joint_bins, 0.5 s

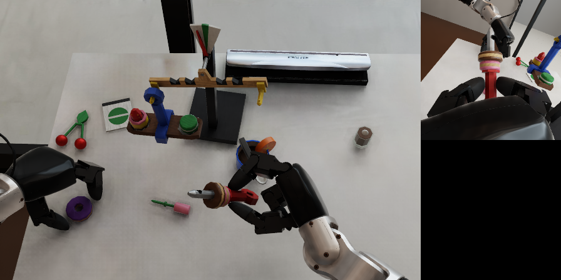R joints -12 -46 44 -12 19 0 -28, 260 -40 97, 9 96 -26, 95 0 32, 14, tips -12 67 124, -12 90 121, -48 37 56. L joints -28 47 -18 45 38 -50 -8, 283 198 13, -35 -37 -86, 72 -69 0, 49, tips 26 56 123, 28 115 129, 51 42 48. Camera -3 -26 708, 50 2 -87, -2 -100 -4

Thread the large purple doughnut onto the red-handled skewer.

128 128 128 128 128 128 128 0 128 128 128 128 128 128 128 128 128 129 128 128 127 128 128 128 106 127 130 128 128 128 128 128 128 128
